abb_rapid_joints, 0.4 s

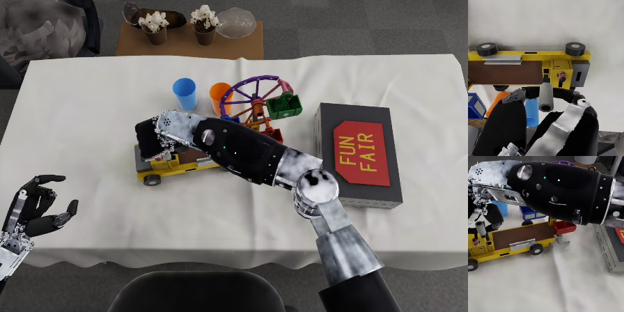R joints -100 -2 71 -43 28 -38 34, 414 121 135, 27 3 -96, -18 98 -2, 9, tips 28 26 141, 16 57 138, 2 26 75, -14 30 76, -32 34 79. L joints 17 72 -6 -107 35 -34 13, 313 308 171, 45 -89 13, 80 46 39, 44, tips -16 16 142, -6 82 138, 6 33 70, 22 35 69, 39 39 69. Camera 112 -23 772, 42 0 -91, -1 -100 0
T_ROB_R: MoveAbsJ [-100.3,-2.0,71.2,-43.5,28.1,-37.7,33.7], vmax, fine, tool0;
T_ROB_R: g_MoveTo 8.6;
T_ROB_R: Set_thumb [27.7,26.1,140.9];
T_ROB_R: Set_index [15.9,57.3,138.5];
T_ROB_R: Set_middle [1.8,26.4,74.8];
T_ROB_R: Set_ring [-14.4,29.6,76.1];
T_ROB_R: Set_little [-31.7,33.7,78.9];
T_ROB_L: MoveAbsJ [17.0,72.2,-5.7,-106.9,34.8,-34.1,13.2], vmax, fine, tool0;
T_ROB_L: g_MoveTo 43.8;
T_ROB_L: Set_thumb [-15.7,16.0,141.9];
T_ROB_L: Set_index [-5.7,82.2,137.7];
T_ROB_L: Set_middle [5.7,33.1,69.6];
T_ROB_L: Set_ring [22.1,34.6,68.6];
T_ROB_L: Set_little [38.7,38.7,69.4];

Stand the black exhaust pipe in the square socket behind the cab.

T_ROB_R: MoveAbsJ [-100.3,-0.7,71.7,-41.6,28.1,-38.3,33.4], vmax, fine, tool0;
T_ROB_R: g_MoveTo 0.0;
T_ROB_R: Set_thumb [27.7,26.0,140.9];
T_ROB_R: Set_middle [1.8,26.4,74.7];
T_ROB_L: g_MoveTo 50.5;
T_ROB_L: Set_thumb [-15.6,16.8,141.8];
T_ROB_L: Set_index [-5.6,81.5,137.6];
